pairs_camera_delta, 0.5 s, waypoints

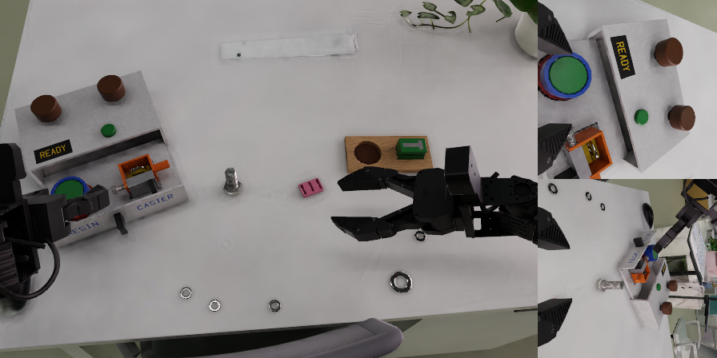R 116 39 733, -86 4 51, 23 -86 46, 59. L -326 26 768, -5 -20 98, 100 -7 4, 80. Camera 767, 0 -47 -88

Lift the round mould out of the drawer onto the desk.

R: position x=+0 y=+0 z=+0 grip=+1 | L: position x=-14 y=+14 z=+6 rotation rx=+0.7 ry=-1.5 rz=-3.2 grip=+1
